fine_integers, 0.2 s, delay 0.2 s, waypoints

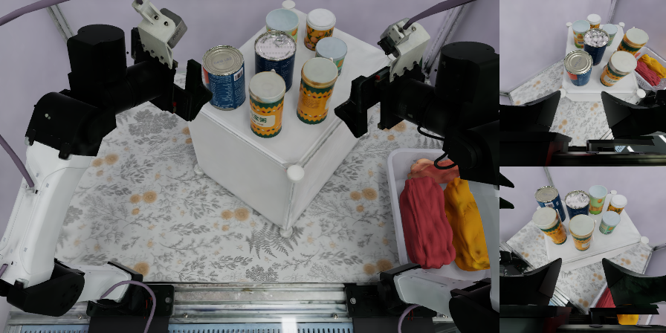R 255 -173 442, 76 54 -36, 58 -82 -1, 86. L 297 127 441, 74 -58 -35, -62 -78 -1, 86. Camera -178 4 945, 51 2 -86, 1 -100 -2
25530,-17341,44183,-22319,-7066,-15205,8585,29661,12676,44129,21876,-7739,15205,8620

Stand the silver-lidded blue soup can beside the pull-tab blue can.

25602,-17337,44184,-22346,-7007,-15296,8620,29125,13296,42459,22584,-7672,14517,8620
